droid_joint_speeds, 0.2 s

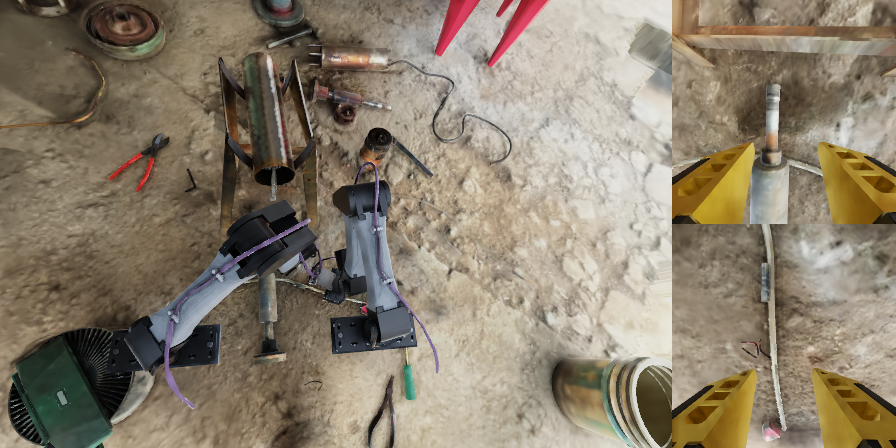R joints 11 164 24 58 -10 -58, 147 -171 68, 9 20 -97, 94 -35 2, 52. L joints -53 151 58 8 -23 -56, 247 14 88, 37 17 -92, 10 -98 -14, 60. Camera 18 -3 1025, 34 -19 -92, -6 -98 18

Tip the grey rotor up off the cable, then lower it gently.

[-0.03, 0.03, 0.01, 0.01, -0.03, -0.01, 0.44, 0.01, 0.00, 0.00, 0.00, 0.02, 0.00, 0.38]
